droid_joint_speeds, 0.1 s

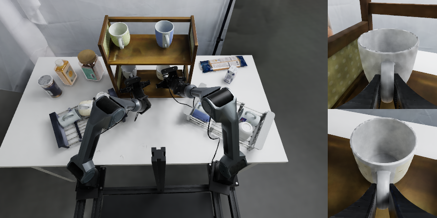R joints 45 124 -71 41 -13 -34, 496 -59 74, 76 27 -59, 31 -95 -3, 13. L joints -42 132 -72 -69 -63 31, 500 135 80, 92 33 -19, 34 -94 1, 13. Camera -162 -22 900, 49 -2 -87, -2 -100 0

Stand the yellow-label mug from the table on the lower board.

[0.00, 0.00, -0.02, 0.03, 0.01, -0.04, 1.00, 0.01, 0.01, -0.02, 0.01, 0.01, 0.01, 1.00]
